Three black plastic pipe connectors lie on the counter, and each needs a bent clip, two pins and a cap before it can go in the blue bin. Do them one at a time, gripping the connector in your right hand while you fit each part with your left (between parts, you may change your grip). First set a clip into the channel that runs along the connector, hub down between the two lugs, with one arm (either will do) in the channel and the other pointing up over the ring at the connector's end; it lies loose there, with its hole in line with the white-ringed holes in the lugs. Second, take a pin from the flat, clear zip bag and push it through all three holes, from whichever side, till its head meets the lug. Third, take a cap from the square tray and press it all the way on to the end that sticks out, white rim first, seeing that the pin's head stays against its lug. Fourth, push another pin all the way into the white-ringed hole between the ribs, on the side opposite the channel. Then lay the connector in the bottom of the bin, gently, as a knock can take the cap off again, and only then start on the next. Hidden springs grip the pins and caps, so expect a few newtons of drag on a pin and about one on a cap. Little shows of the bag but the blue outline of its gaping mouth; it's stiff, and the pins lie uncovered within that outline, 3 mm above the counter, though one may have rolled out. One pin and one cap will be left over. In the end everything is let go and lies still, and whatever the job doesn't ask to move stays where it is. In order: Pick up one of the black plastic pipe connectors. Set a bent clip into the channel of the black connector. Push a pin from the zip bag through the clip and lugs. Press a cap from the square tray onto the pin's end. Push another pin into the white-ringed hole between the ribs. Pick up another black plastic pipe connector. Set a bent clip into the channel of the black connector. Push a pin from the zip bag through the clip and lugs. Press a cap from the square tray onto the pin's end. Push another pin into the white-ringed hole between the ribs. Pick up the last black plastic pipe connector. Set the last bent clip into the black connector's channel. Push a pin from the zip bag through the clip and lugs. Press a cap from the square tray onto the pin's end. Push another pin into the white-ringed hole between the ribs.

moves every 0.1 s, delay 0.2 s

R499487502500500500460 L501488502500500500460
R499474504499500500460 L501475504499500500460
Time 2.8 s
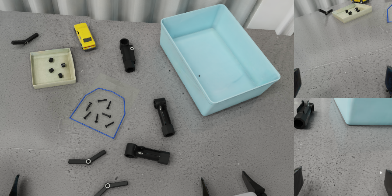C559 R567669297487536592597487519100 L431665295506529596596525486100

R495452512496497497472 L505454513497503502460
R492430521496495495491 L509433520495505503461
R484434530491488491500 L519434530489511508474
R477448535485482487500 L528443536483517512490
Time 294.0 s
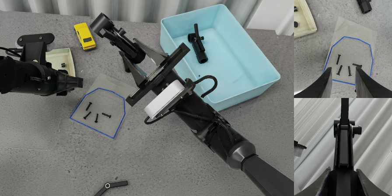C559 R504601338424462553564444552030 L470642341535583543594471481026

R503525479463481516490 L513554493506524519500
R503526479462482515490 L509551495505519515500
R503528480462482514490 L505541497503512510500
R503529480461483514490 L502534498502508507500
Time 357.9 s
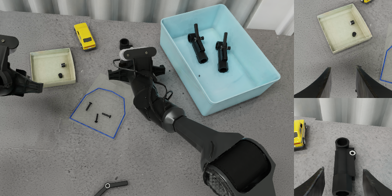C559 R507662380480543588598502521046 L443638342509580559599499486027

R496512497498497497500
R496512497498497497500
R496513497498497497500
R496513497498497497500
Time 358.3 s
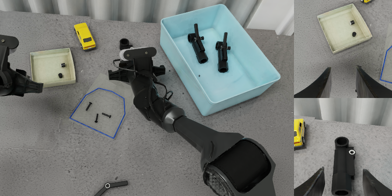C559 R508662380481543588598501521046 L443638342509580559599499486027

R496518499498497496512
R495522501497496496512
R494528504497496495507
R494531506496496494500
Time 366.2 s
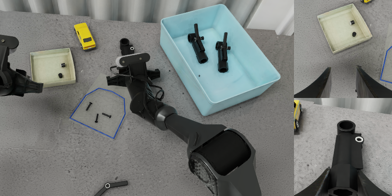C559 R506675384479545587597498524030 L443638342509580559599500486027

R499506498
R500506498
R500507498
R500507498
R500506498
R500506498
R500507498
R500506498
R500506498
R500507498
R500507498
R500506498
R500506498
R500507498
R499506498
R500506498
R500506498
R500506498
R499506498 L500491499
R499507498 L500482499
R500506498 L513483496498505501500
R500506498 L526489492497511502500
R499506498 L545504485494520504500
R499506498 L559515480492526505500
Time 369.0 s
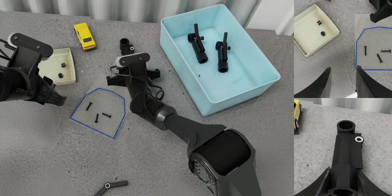C559 R506675384480545587597497524030 L462636336521583551590504457027

R498493498500498501490 L564532448490534507500
R497480497501496501490 L560533443490535507500
R490459490503489501490 L555535439491534507500
R482437483505483500490 L550537437491534507500
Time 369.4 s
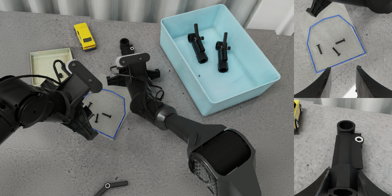C559 R506675384479545587597497524030 L483643323532588536567506426027

R475423470507475497490 L542541440491530506500
R473418460508469493490 L536542445492527505500
R481436450505468485490 L526542457493520504500
R489455446501470480490 L519541465494515503500
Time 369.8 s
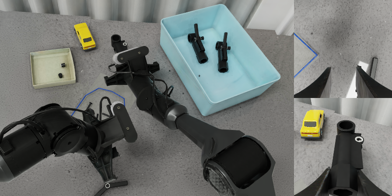C559 R501662378464545582590494543030 L499653305535592518535505406027

R497473461500481484490 L510529477495508502500
R503485465499487482490 L506524484496504501500
R505491464499489478490 L503521488496502501500
R508492465500491474490 L502517489496501501500
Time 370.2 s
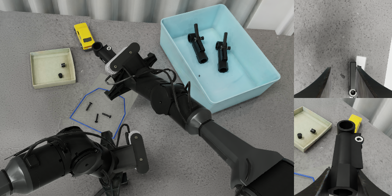C559 R498650362450554567568477570030 L504663297535593510520504402027

R511491469502494471490 L502513490495501502500
R515483481506500472490 L501508490495500502500
R517476490510504473490 L501507490495500501500
R517462499517508475490 L501505490495500501500
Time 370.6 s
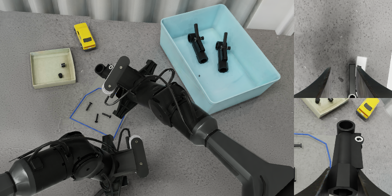C559 R503652351463571561548459577030 L505667297535593510519504402027

R516453504522511477490 L501505491495500501500
R513442508527513482490 L500505490495500501500
R510435509530514486490 L500505491496500501500
R506435507529513491490 L500506491496500502500
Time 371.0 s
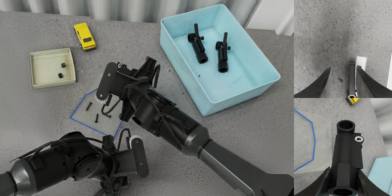C559 R508644350488567573535434566030 L505667297535593510519504402027

R504437505528512494490 L500506491496501502500
R504448503524510497490 L500505491495500502500
R504457502520509498490 L500505491495500502500
R505471502514507498490 L500505491496500502500
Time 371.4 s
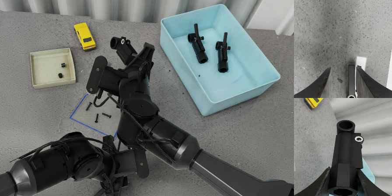C559 R508626351500545590533416542030 L505667297535593510519504402027

R506480502509506498490 L500505491496500502500
R507486502506506498490 L500505491495500502500
R508488502505506498490 L500505492495500502500
R508488503505506498490 L499505492496500502500
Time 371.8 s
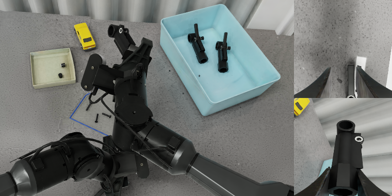C559 R506620351501535594534412533030 L505667296535593510519504402027

R508488503505505498490 L499505492496500502500
R508488502505505498490 L499505492496500502500
R508488502505505498490 L499505492496500501500
R508488502505505498490 L500505492496500501500
R508488502505505498490 L499505492496500502500
R508489502505505498490 L500504492496500501500
R506490502505505499490 L500504492496500501500
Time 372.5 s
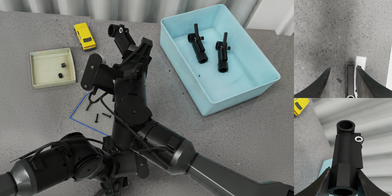C559 R506620351501535594534412532030 L505667296535593510518503402027

R504493502503503499490 L500504493496500501500
R503495501502502499490 L500504493496500501500
R502496501502502499490 L499504493496500501500
R502497501 L499504493496500502500
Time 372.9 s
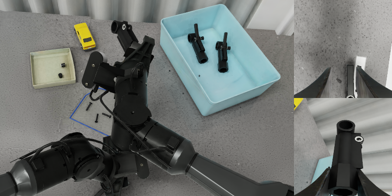C559 R508618352504532595534411529030 L505667296535593510519503402027

R502497501 L499504493496500502500
R503497501 L499504493496500502500
R503497501 L499504493496500502500
R502497501 L499504493496500502500
R502497501 L499504493496500501500
R503497501 L500503494497500501500
R503497501 L501502495
R503497501 L500502496
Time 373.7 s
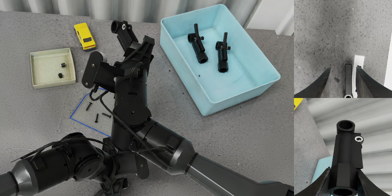C559 R508618352504532595534411529030 L505668295535593508519502402027

R502496501 L500502497
R502496501 L499502497
R502497501 L499502497
R502498500 L499501498
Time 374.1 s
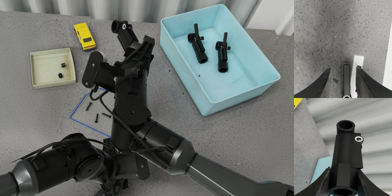C559 R508618352504532595534410529030 L505668295535593508518501402027

R502498500 L499501497
R502498500 L500510498
R502498500 L500527497498499502500
R502498500 L500534497
R501498500 L501526498
R501499500 L501512498
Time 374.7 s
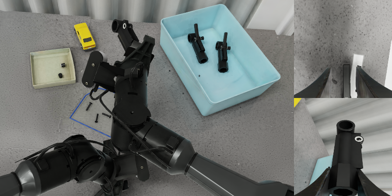C559 R508618352505531595534410528030 L505672295533594507519501402027

L502503499
L501501498
L500501498
L500501498
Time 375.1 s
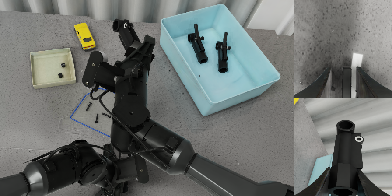C559 R508617352505531595534410527030 L505676295533594507520500402027

L500501498
L500501498
L500501498
L500501498
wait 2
L500501499500500500473
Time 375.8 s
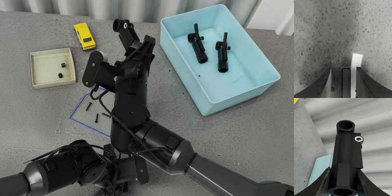C559 R508617352506531595534410527030 L505676294533594507520500402027

L500501499500500500473
L500501499500500500487
L499501500500500500493
L499501500500500500493
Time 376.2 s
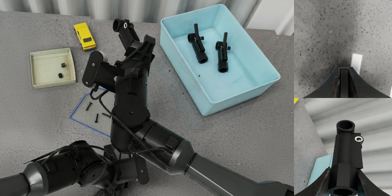C559 R508617352506531595534410527030 L505676294533594506520500402009

L499501500500500500493
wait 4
L495488501499498500493
L491476502498496500493
L469467502495486499493
L449461504493475497493
L433474501491465495493
L426490495488461495493
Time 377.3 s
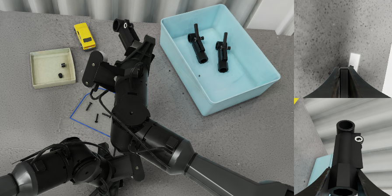C559 R508617352506531595534410527030 L500671294533594506526497404009

L433499496488459493493
L441500500489459491493
L453487516493459489493
L461475530495459487493
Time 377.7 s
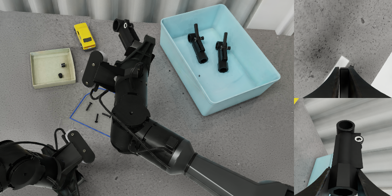C559 R508617352506531595534410527030 L477666294536592513563486424009

L467460543499463487493
L470451551502467487493
L471444554505472488493
L471442554506476490493
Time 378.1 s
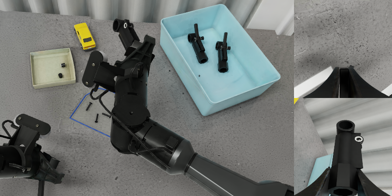C559 R508617352506531595534410527030 L463658303539588529587475459009

L470444553506480491493
L468444552507482492493
L469443551508484492493
L470442552509485492493
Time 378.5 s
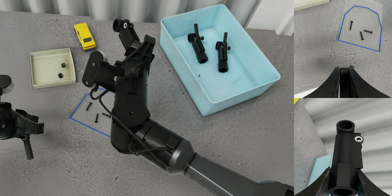C559 R508617352506531595534410527030 L453639320537580548593469480009

L474440553511487491493
L478439555512488490493
L488438558513491488493
L497438560514494486493
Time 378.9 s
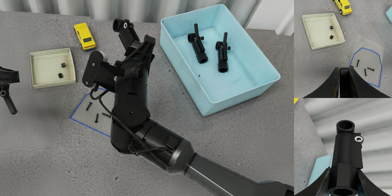C559 R508617352506531595534410527030 L442621336533571562593464491009

L514442561514498484493
L527445560514501482493
L545452555514504481493
L557455550513506480493
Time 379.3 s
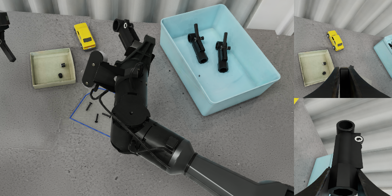C559 R508617352506531595534410527030 L441604356537558572589454491009

L568460541512508479493
L573462533511509478493
L576464523510509478493
L578463516510509477493
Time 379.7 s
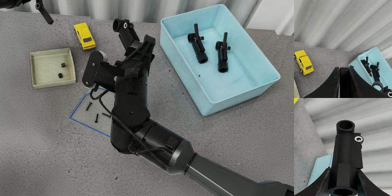C559 R508617352506531595534410527030 L460598374552545573578441481009

L579464507509510477493
L579464500508510477493
L573468493506510478493
L567470487504510480493
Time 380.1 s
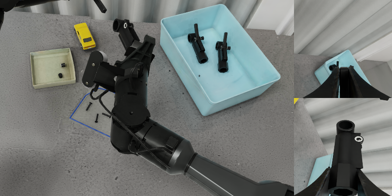C559 R508617352506531595534410527030 L487597382567531567563427471009

L540482483502507488493
L516491481500505495493
L497490482500503498493
L489481483503501499493
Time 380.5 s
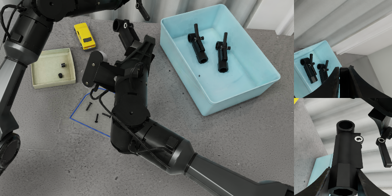C559 R508617352506531595534410527030 L508603382577526558550419469009

L489468484506500497493
L491463486507500496493
L493461488507500495493
L493460489507500495493
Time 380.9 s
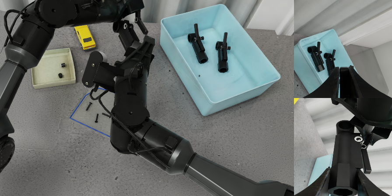C559 R508618352506531595534410527030 L508610380577532554553419473009

L494461489507500495493
L494460488507500495493
L494461489507500494493
L494461489507500494493
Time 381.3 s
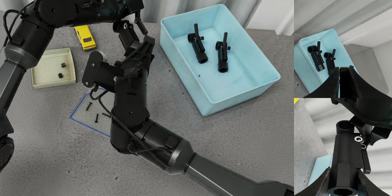C559 R508618352506531595533410527030 L508610380578532554553419473009

L494461489507500495493
L494461489507499495493
L494461489507499495493
L494461489507499495493
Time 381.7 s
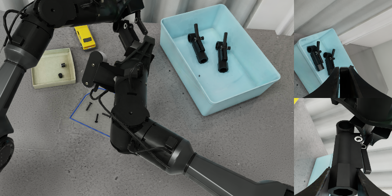C559 R508618352506531595533410527030 L508610379578532554552419472009

L493461490507499495493
L493461490507499495493
L493461490507499495493
L494461489507499495493
L493461490507499495493
L494465491506499495493
L495469492506499496493
L495472493505499496493
L496472493505499496493
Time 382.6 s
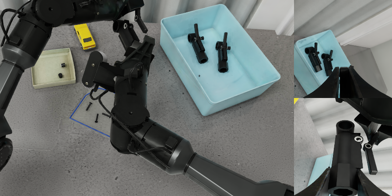C559 R508618352506531595533410527030 L508608379578530554552419471009

L495472493505499496493
L495472493505499496493
L495472493505499496493
L495472493505499496493
L496472493505499496493
L496476494504499496493
L497483497503499497493
L498490499
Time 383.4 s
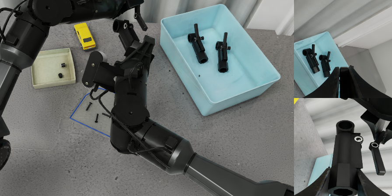C559 R508618352506531595533410527030 L507604377578528555551420469009

L499493500
L499493500
L499493500
L499493500
L499493500
L499493500
L499493500
L499493500
L499494500
L499495500
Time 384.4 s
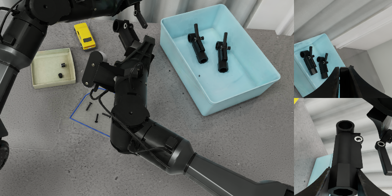C559 R508617352506531595534410527030 L507602377578527556550419468009

L499497499
L499497499
L500498499
hold
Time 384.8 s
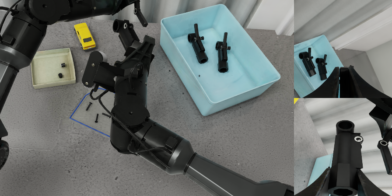C559 R508617352506531595534410527030 L507601377579525556549419468009

hold
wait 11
L498503500
L497505499
L496508498500500499493
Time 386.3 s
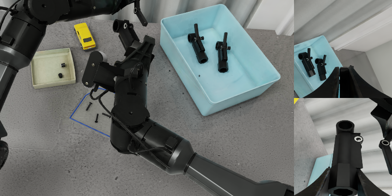C559 R508617352506531595534410527030 L507601377578525557549419468009

L495509498
L495509498501500498493
L495509498
L496508498
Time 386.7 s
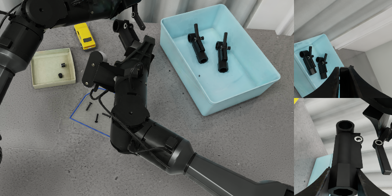C559 R508617352506531595534410527030 L505603376579525557548418469009

L497507498
L499504498
L501503498
L502502498
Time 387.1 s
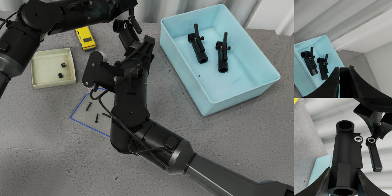C559 R508617352506531595534410527030 L504605376578523558547418468009

L502503498
L502503498
L502503498
L502503498
L502503498
L502503498
L502503498
L502503498
L501503498
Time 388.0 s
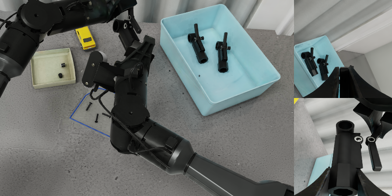C559 R508617352506531595534410527030 L504605376578522558547418468009

L501502498
L501502499
L501502499
L501502499
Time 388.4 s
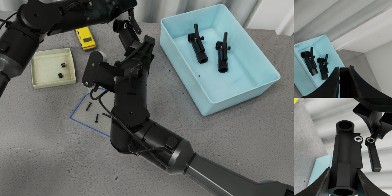C559 R508617352506531595534410527030 L504605376579522557547418468009

L501502499
L501502499
L501502499
L501502499
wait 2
L500502499
L499504499
L499504499
L498503499
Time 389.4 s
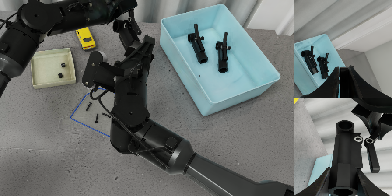C559 R508617352506531595534410527030 L504606375579523557547418468009

L498502499
L498503499
L497504500
L497504501
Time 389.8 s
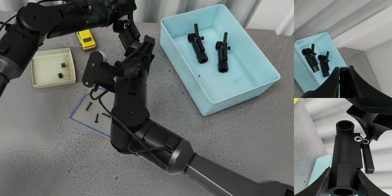C559 R508617352506531595534410527030 L504607375579523556547418468009

L497503501
L498503500
L498502500
L498502500
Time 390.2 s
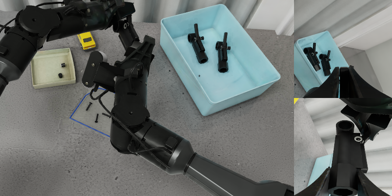C559 R508617352506531595534410527030 L503609374579523556547418468009

hold
hold
hold
hold
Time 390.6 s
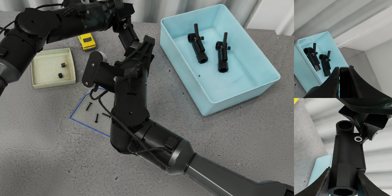C559 R508617352506531595534410527030 L503609374579523557547418468009

hold
hold
L500500501500500500514
L500500501500500500514
L500500501500500500510
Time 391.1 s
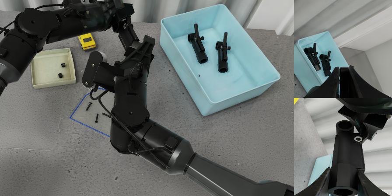C559 R508617352506531595534410527030 L502610374579523557547418468010

hold
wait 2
L494499495
L486497490
L474493481
